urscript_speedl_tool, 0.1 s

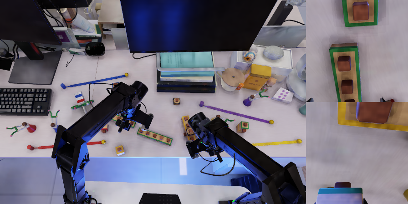R 231 889 225, 32 94 11, -33 0 94, 31. L -130 869 329, -13 99 3, -38 -2 -92, 54. Camera 945, -2 90 43, 100 3 0

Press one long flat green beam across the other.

speedl(in_tool([0.000, 0.000, 0.000, 0.00, 0.00, 0.00]), a=5) # right
rq_move(201) # right
speedl(in_tool([0.028, 0.002, -0.015, -0.03, -0.29, -0.05]), a=5) # left
rq_move(81) # left
